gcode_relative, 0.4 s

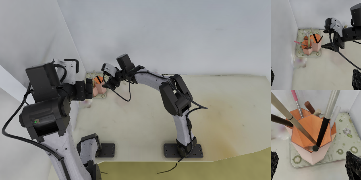R 367 197 131, 13 81 -57, 99 -16 0, 83. L 169 244 394, 78 0 -63, -1 -100 -1, 94. Camera -141 44 856, 52 -2 -85, 0 -100 3

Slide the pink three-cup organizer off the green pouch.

T1 G91 G1 X1.8 Y11.8 Z-11.7 A0.1 B-0.1 C-0.2 S83.7
T2 G91 G1 X0.0 Y0.0 Z0.0 A0.0 B0.0 C0.0 S94.0
